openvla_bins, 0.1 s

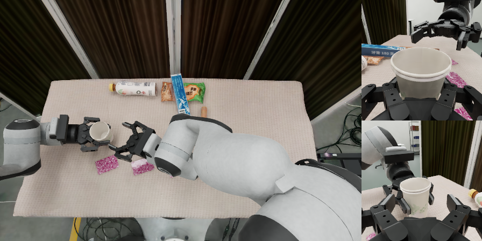R -231 53 806, -89 -32 33, 43 -82 38, 85. L -289 55 863, 97 3 24, 7 92 -39, 55. Camera 914, 1 -39 -92

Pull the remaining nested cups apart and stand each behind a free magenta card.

124 127 127 128 128 128 255 128 128 128 128 128 128 166
